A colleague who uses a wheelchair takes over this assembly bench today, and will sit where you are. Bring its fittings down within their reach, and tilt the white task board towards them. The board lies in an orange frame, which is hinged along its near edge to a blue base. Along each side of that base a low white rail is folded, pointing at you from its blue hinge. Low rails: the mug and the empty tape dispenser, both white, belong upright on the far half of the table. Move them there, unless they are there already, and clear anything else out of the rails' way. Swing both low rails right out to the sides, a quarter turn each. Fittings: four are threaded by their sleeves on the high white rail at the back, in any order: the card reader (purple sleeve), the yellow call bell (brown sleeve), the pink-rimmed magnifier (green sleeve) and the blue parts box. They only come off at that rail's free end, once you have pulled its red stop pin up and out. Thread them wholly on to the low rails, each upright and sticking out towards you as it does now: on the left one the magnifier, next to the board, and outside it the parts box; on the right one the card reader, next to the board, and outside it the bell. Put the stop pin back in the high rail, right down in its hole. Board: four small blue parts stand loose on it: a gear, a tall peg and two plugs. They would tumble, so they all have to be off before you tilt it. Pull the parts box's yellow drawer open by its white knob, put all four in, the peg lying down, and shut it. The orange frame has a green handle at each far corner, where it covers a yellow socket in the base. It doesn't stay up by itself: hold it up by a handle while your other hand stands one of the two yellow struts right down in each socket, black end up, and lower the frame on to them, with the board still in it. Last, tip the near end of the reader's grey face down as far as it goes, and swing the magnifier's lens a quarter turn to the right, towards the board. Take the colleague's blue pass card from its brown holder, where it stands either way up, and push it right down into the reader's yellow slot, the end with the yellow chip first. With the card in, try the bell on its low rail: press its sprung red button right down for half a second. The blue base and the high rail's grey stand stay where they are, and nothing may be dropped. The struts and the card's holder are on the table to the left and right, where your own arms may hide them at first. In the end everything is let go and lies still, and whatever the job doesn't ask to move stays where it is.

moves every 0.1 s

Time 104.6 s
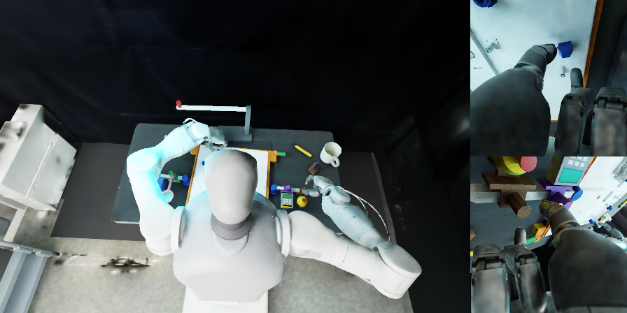C561 R590790365462592512455493411036e619707267 L480800427494600508586501552032e416722359

L501523501501502500500
L502519499
L501510499e507494505
L500504500500500500466e504491505
L500500501500500500466
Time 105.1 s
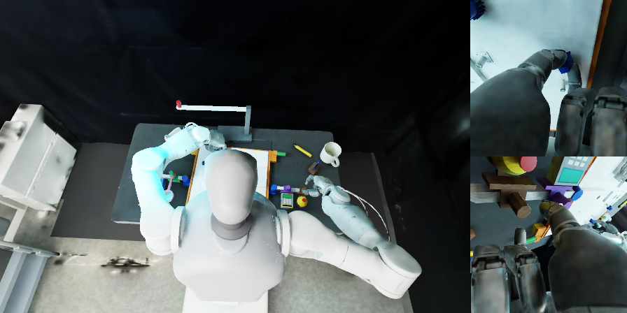C561 R590790365462592512455493411036e619707267 L481807427494599509586500551008e419723360

L501500500500500500492
hold
hold
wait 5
L498488498
L496475496
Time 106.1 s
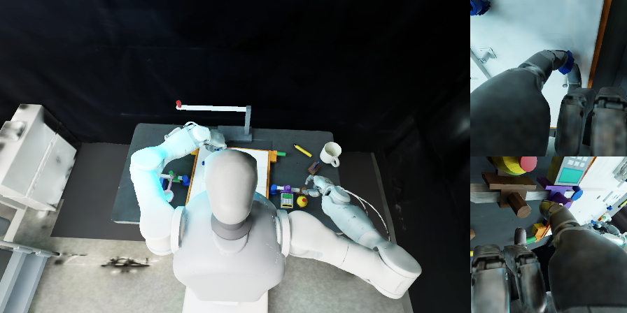C561 R590790365462592512455493411036e619707267 L481803426494599509587501550007e416721359

L482476482501498499496
L469483466502497499496
L459487457502497500496e449475466
L458487453502497499496e453474460
L457486453502497499496
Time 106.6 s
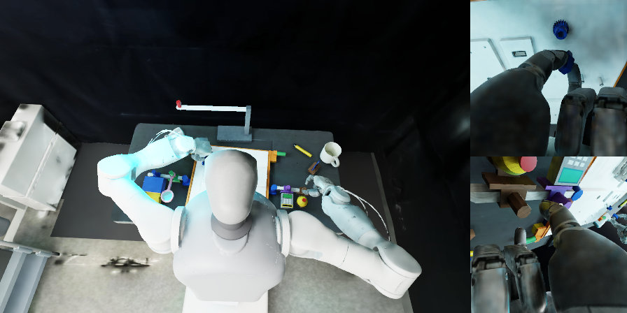C561 R590790365462592512455493411036e619707267 L463795406495599512585498553007e393710344

L457486453502497499496
L458484454502497499496
L458482454503497499496
L456481455503497499496
L455481457502496499496
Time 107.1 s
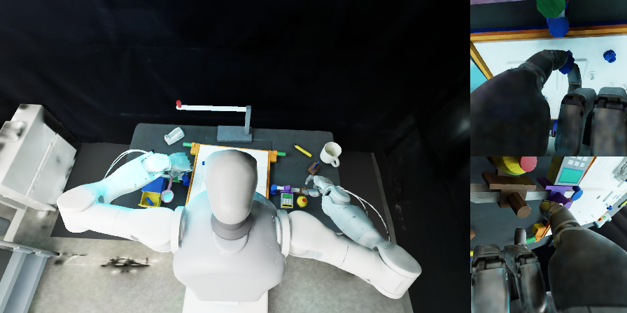C561 R590790365462592512455493411036e619707267 L440786382496599516582494557007e376704312

L452483459502496499496
L450486461503497499496
L447494464502498499496
L445501465501499498496
L448516469500500496496
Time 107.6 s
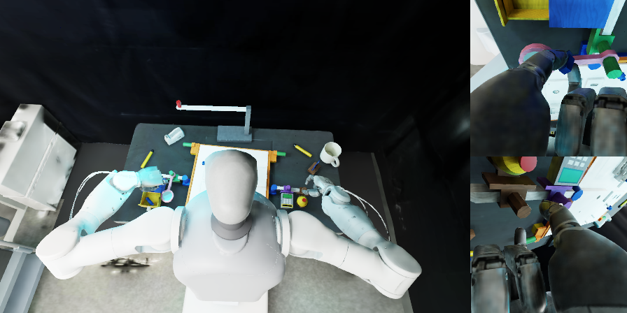C561 R590790365462592512455493411036e619707267 L412783364499598519580489559007e376701282

L452529471498502495496
L469533478497503496496
L484533485497502497496
L494529494
L499525498
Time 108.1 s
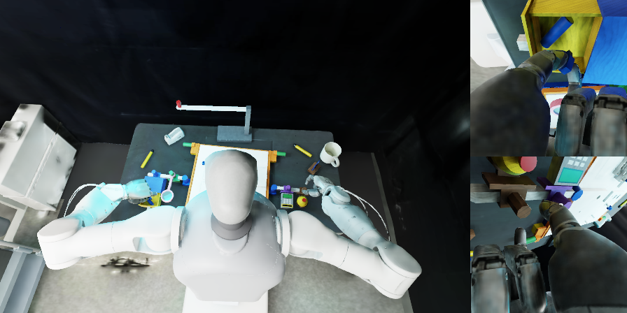C561 R590790365462592512455493411036e619707267 L400799357505599516581487557007e375698288

L501517500e498502516
L501512500e498500513
L500507499500501500514
L500501500500501500512
L500499500500500500509
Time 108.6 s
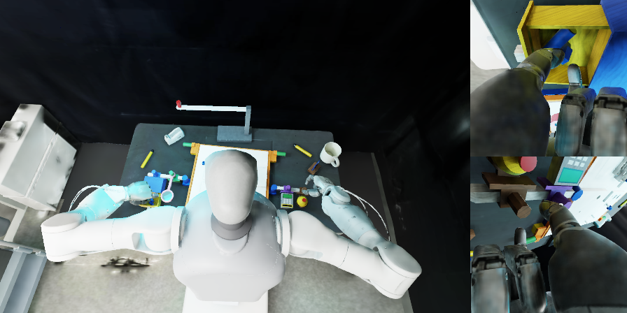C561 R590790365462592512455493411036e619707267 L400803357505599516582487556013e374699293

hold
hold
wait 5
L501486500
L501472500
L513465501499494498500
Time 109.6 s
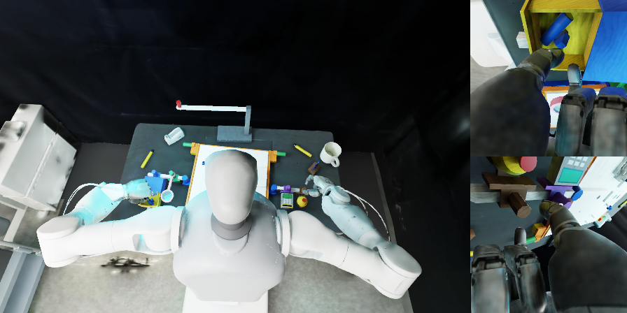C561 R590790365462592512455493411036e619707267 L402795357506599515580486558014e375696289

L526462501498488497500
L542470503494487494500
L555479505491488491500e501490504
L562490506489490490508e496499518
L564501505487491490508
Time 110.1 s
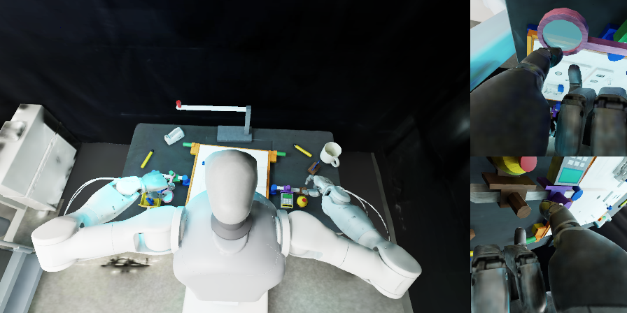C561 R590790365462592512455493411036e619707267 L428784358517599502563488576018e376693288

L564507508488490491511
L564510509488490491507
L564513509487489491510
L564516510488487492507
L564517509489486493505
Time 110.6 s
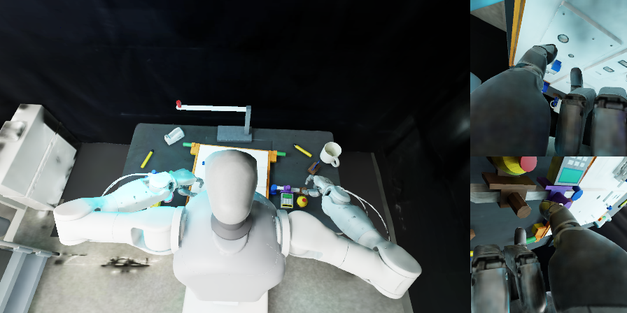C561 R590790365462592512455493411036e619707267 L462790362533593486542499591031e376709308

L564517508489486493500
L563516508490486494500
L563515507491486495500
L553511505492488496500
L542508503494491496500
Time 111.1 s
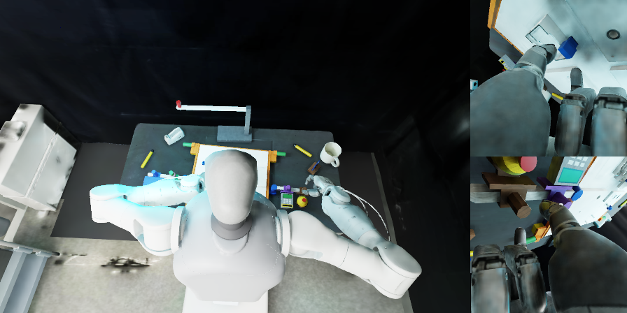C561 R590790365462592512455493411036e619707267 L492798365545587480518513597032e386728328

L521504502497495498500
L506501500
hold
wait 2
L501507500498501500494
L502515500497501500494
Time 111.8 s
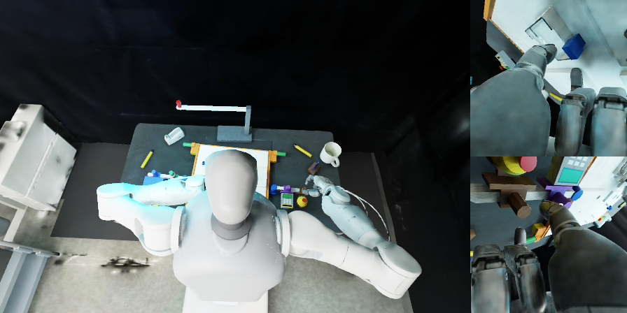C561 R590790365462592512455493411036e619707267 L496800366546586478516516597031e390732331

L502514499
L501509499
L500507500
L500506500
L500503500500500500473
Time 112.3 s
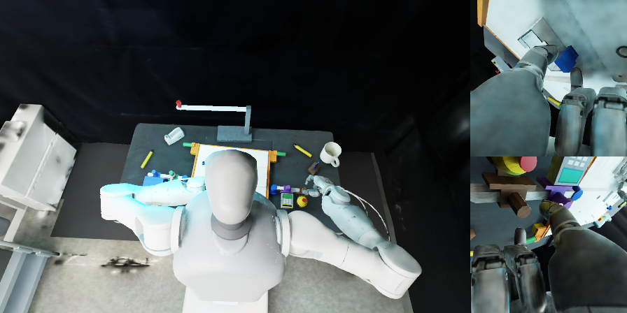C561 R590790365462592512455493411036e619707267 L496805365546586477516517597024e391734331

L501501500500500500473
L501500500500500500485
L500500500500500500485
L500500500500500500485
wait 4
L498488500
L496476499499499500490
L477476500499495498490
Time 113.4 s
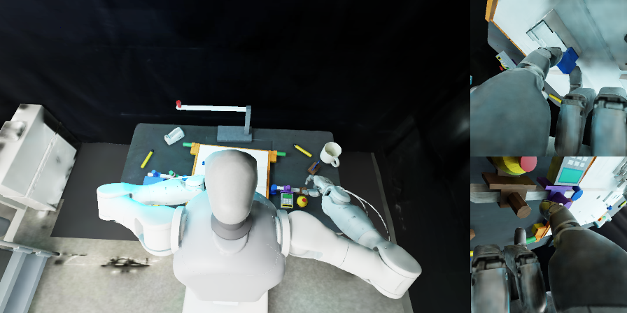C561 R590790365462592512455493411036e619707267 L494799365547585477515518597019e388730329

L459480500498491497490
L445482500497490495490
L440482500497491493490
L438482500496490493490
L439482499496489493490
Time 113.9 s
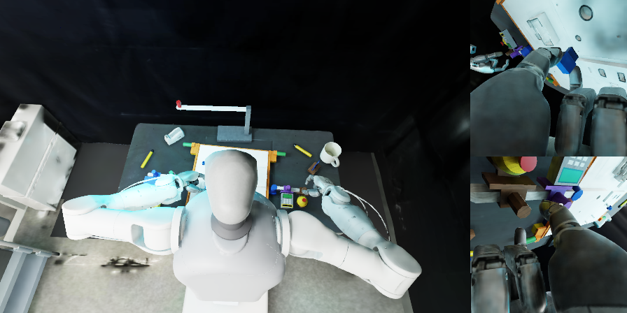C561 R590790365462592512455493411036e619707267 L466788366560577480501524597019e376710309

L439482498497487495490
L439482496497485496490
L439483494497482497490
L439485493497481499490
L439490491497479500490
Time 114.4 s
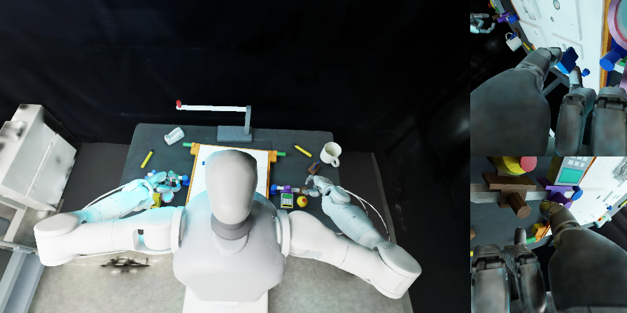C561 R590790365462592512455493411036e619707267 L434780364569573496473531591019e376691288

L438494490497476501490
L443503488497475502490
L448510487497475503490
L458518483498476503490
L466524480499476503490
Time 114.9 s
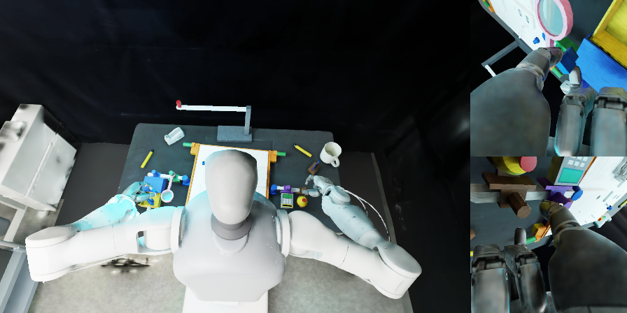C561 R590790365462592512455493411036e619707267 L407785358561576524434532568019e379683280

L479527483499482502490
L489527487499489501490
L496526494500495500490
L500524499
L501517500
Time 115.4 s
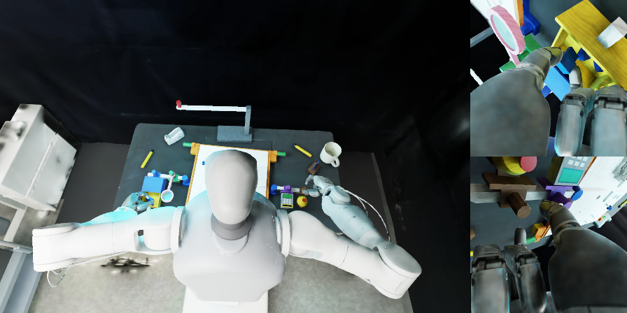C561 R590790365462592512455493411036e619707267 L403798354556577532425531558019e377689285

L501511500
L500505500500500500514
L500504497498500500512
L500504497498500500510
hold
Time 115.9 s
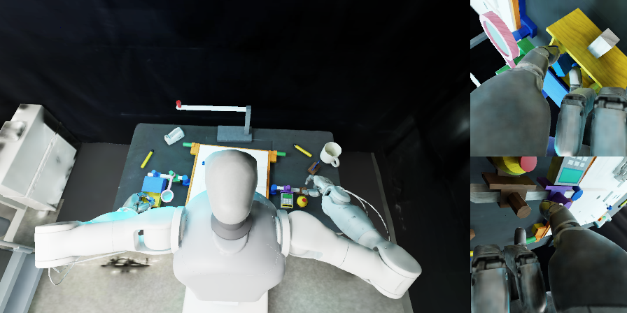C561 R590790365462592512455493411036e619707267 L403800354556577531425531558025e376691286

hold
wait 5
L500499501500500500496
L500497503
L500498502500500500477
L500500500500500500478
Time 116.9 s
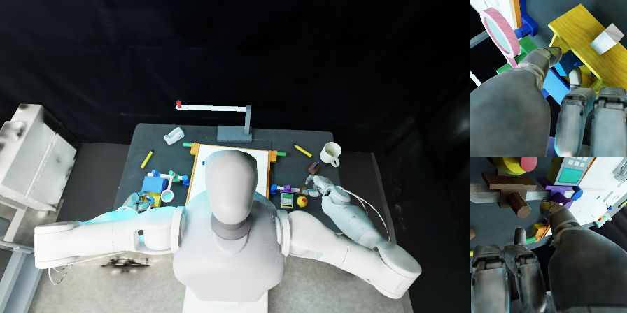C561 R590790365462592512455493411036e619707267 L403799355556577532425531558020e376691286

L500500500500500500483
L500500500500500500483
L500500500500500500483
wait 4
L501497500498500500490
L502495499497500501490
L505497497493498502490
L508499496489497503490
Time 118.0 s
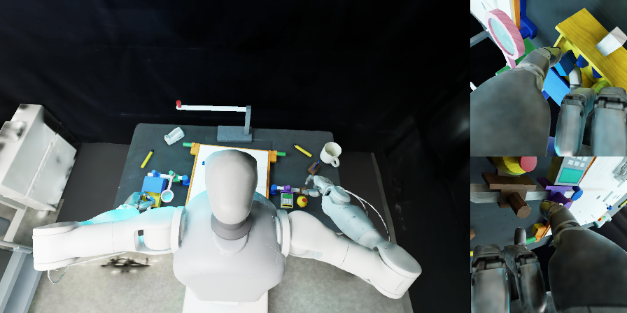C561 R590790365462592512455493411036e619707267 L404798354553580526423534554020e377689285

L507501497490498502490
L505503498493499501490
L503505499497500501490
L502506499
L500504499500500500514
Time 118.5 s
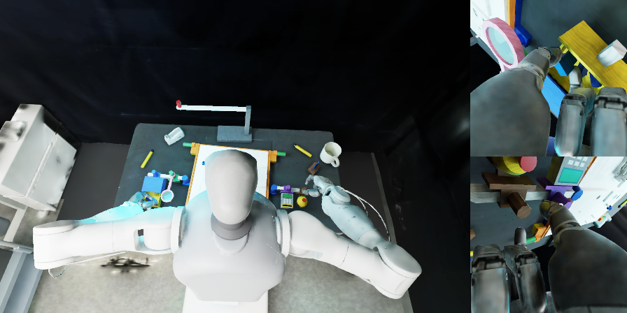C561 R590790365462592512455493411036e619707267 L406800354551583520421536550020e376689286

L500501500500500500512
L500500500500500500511
hold
hold
hold
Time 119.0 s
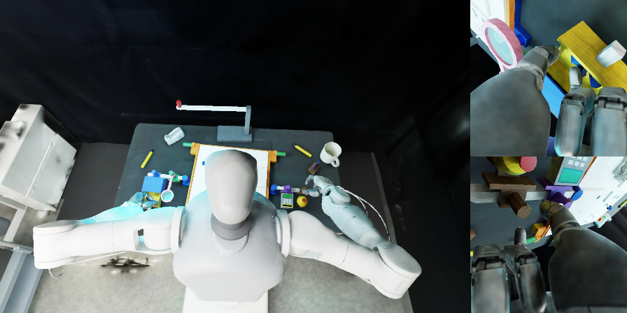C561 R590790365462592512455493411036e619707267 L406800354551583520421536550026e377689286

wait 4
L500486501
L501472501
L502469512502510500500
L504471522503518500500
L511471530506522502500
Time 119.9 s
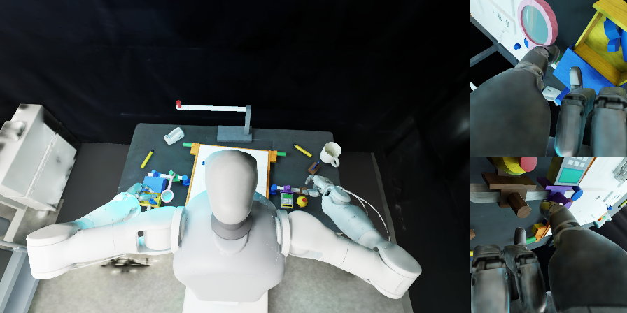C561 R590790365462592512455493411036e619707267 L409786360554583514432534565026e379684281

L518471535508524504500
L526475537508524507500
L531478538509524509500
L536488538508523510500
L538496538507522512500
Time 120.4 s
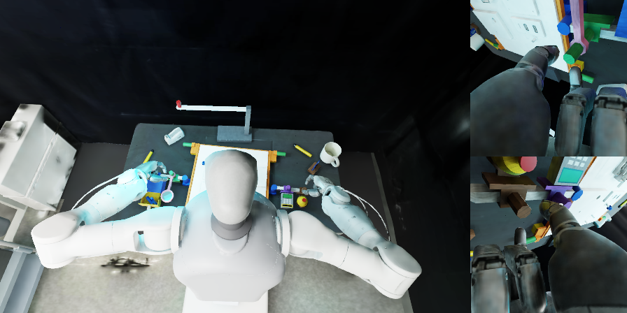C561 R590790365462592512455493411036e619707267 L425776379545589504465513593026e376693291

L542508538506522513500
L544517539505522514500
L546526538503522513500
L545532537502522513500
L545535536501522512500
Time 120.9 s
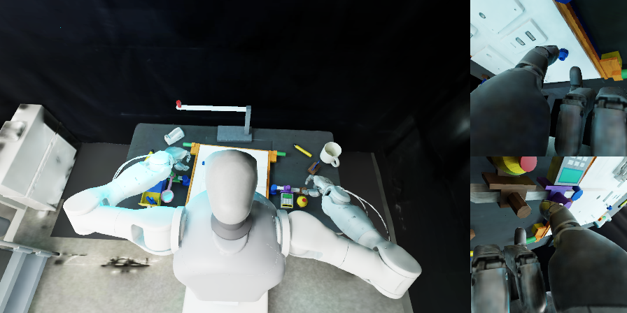C561 R590790365462592512455493411036e619707267 L447789398521598498503501600026e378715317

L545536535501521511500
L537530527501517508500
L530522520501514506500
L515511511501507503500
L506503503
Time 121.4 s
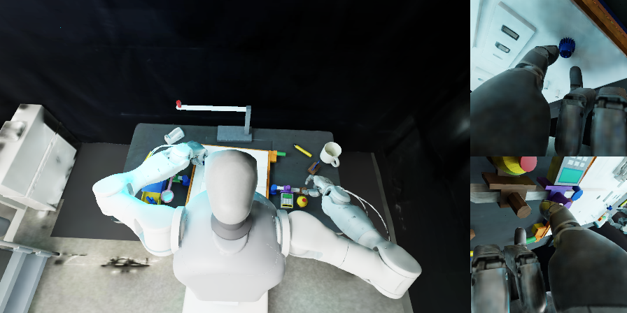C561 R590790365462592512455493411036e619707267 L461801408509600497527501596026e390727335

L500501500
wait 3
L500511501
L501522501
L502518500
L501510500
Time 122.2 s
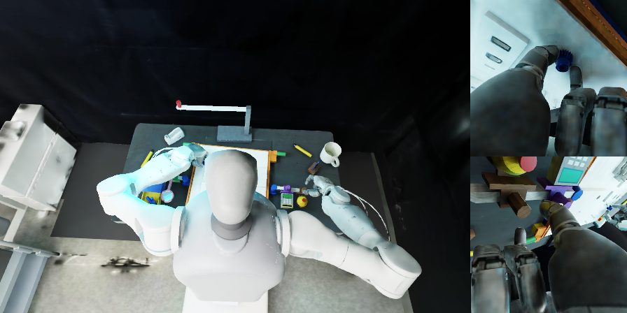C561 R590790365462592512455493411036e619707267 L462807409509600497526501596026e391729336

L500504500500500500473
L501501499500500500473
L501500500500500500486
L500500500500500500486
L500500500500500500486
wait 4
L499488499
L498476499500499499490
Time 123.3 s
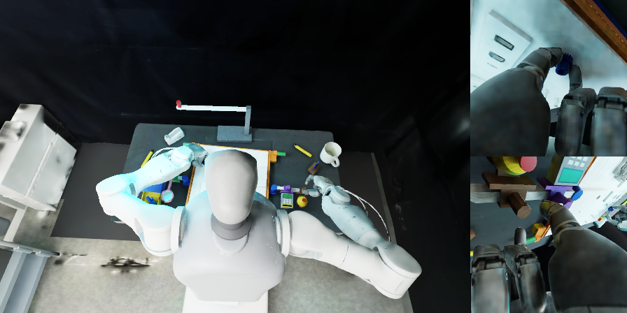C561 R590790365462592512455493411036e619707267 L462804408509600497526501596017e390728334

L487469492499491495490
L477466484497485492490
L470466478497481490490
L469465476498479488490
L466468474497479487490
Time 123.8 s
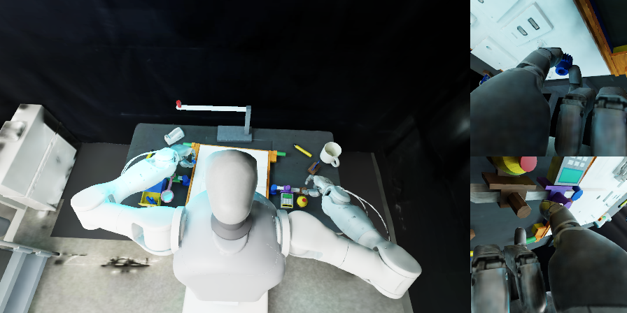C561 R590790365462592512455493411036e619707267 L450786399529596497496504600017e379716318

L465471474497479487490
L464476474498479487490
L464481473497479487490
L463488472496479487490
L463492472496479487490
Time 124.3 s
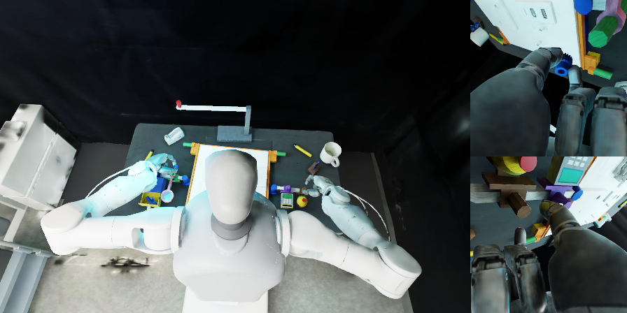C561 R590790365462592512455493411036e619707267 L431775385552585507461517591017e375697296

L465500472496479488490
L466505472496478489490
L468511471495478490490
L471515471495477491490
L476518471496477493490
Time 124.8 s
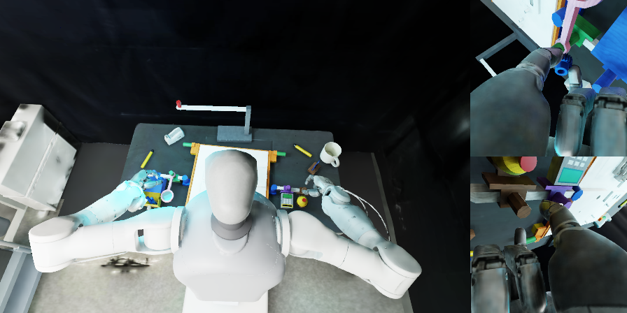C561 R590790365462592512455493411036e619707267 L414780371561576524432534565017e377686285

L479520471496476494490
L483519472497476495490
L486518474498476497490
L491520480499482499490
L496521487499488499490
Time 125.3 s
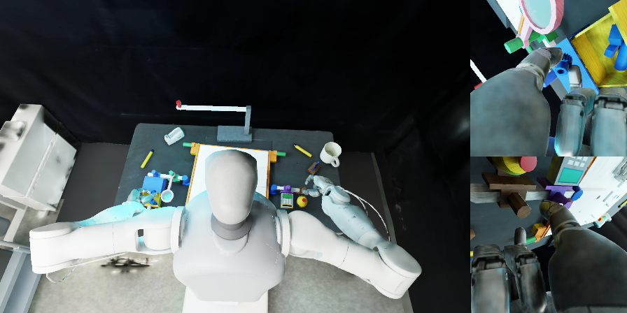C561 R590790365462592512455493411036e619707267 L406791359552574543415541533017e377687284

L499522494499494499490
L501522499
L501515500
L501508500
L500506500
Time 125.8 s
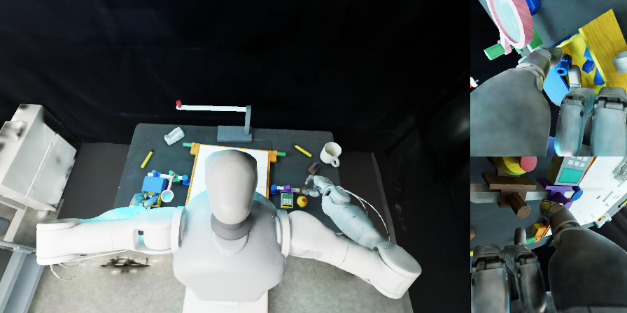C561 R590790365462592512455493411036e619707267 L406799358551574545414541530017e375692289

L500506500
L500503500500500500514
L500501500500500500512
L500500500500500500510
hold
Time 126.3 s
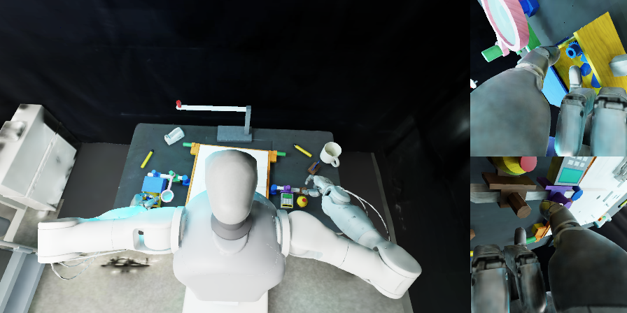C561 R590790365462592512455493411036e619707267 L406800358551573545414541530023e375693289

hold
hold
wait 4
L500488500
L500475500
L497481490507504503506
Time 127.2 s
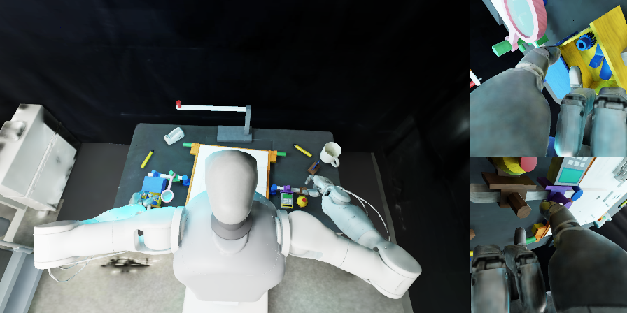C561 R590790365462592512455493411036e619707267 L406794357551573545414540532025e376690286

L495492479512507506506
L495498472514508508527
L494500471515508509525
L494504468512507506519
L495507466509505504508
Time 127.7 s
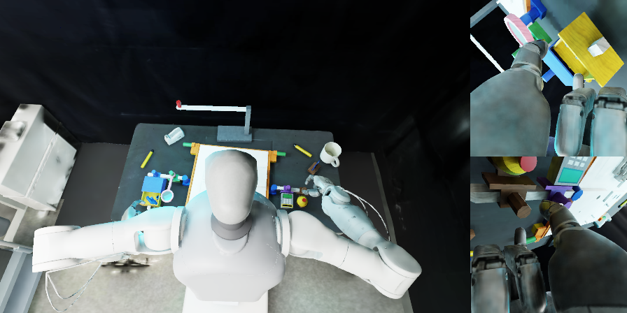C561 R590790365462592512455493411036e619707267 L402794341549567556416520550056e377691281

L496513476508505503500e507522468
L496517488508505502500e511529462
L498516502505502500500
L501514510
L503506513
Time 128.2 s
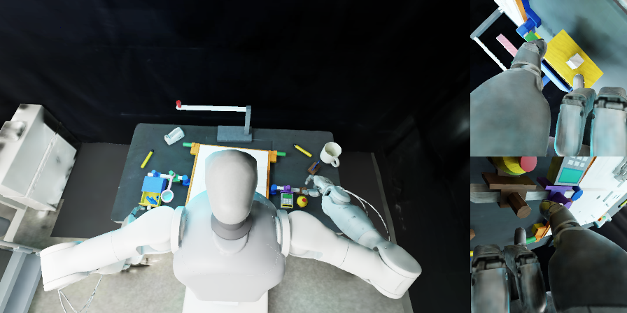C561 R590790365462592512455493411036e619707267 L401802339551563559418515555057e379702273

L502499514e503505492
L502497516e505505489
L501497519
L502497522
L503496523
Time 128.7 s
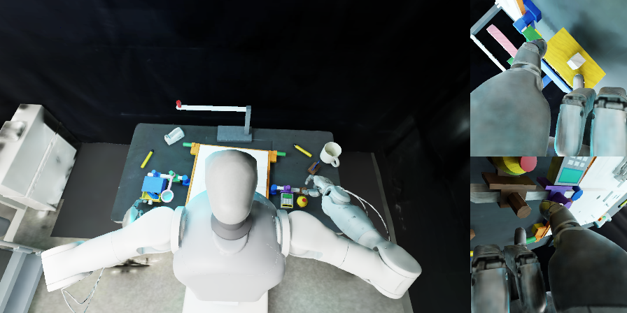C561 R590790365462592512455493411036e619707267 L402801348551563559418515555057e378704273

L503496520e500505501
L503497517e501506497
L501498511
L501499506
L501499504
